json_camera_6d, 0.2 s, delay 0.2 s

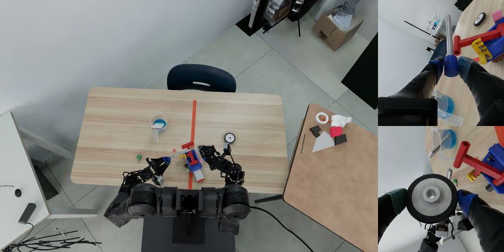R 61 122 1120, -69 -38 62, 29 64 71, 63. L -105 169 1181, 83 -53 18, 29 68 67, 17. Camera 1324, -1 -35 -94
{"right": {"position": [0.061, 0.122, 1.120], "rotation": [0.664, -0.672, 0.329, 0.291, 0.637, 0.714], "gripper": 0.063}, "left": {"position": [-0.105, 0.169, 1.181], "rotation": [0.482, 0.498, -0.721, 0.295, 0.683, 0.669], "gripper": 0.017}}

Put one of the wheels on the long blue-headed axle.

{"right": {"position": [0.050, 0.109, 1.157], "rotation": [0.665, -0.668, 0.333, 0.278, 0.636, 0.720], "gripper": 0.022}, "left": {"position": [-0.105, 0.169, 1.181], "rotation": [0.482, 0.498, -0.721, 0.295, 0.683, 0.669], "gripper": 0.000}}
